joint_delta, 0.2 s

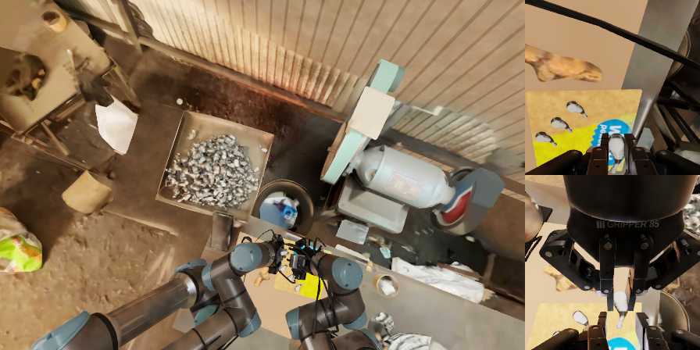R joints -49 -72 -143 -41 110 -241, 293 18 127, -4 41 -91, 97 23 6, 34. L joints 51 -121 152 -143 -101 35, 286 49 114, 15 -38 -91, 97 25 6, 19. Camera 301 143 1234, 20 7 -98, 38 -92 1

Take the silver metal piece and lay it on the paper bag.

R501496496507500501499 L497499503497501496481
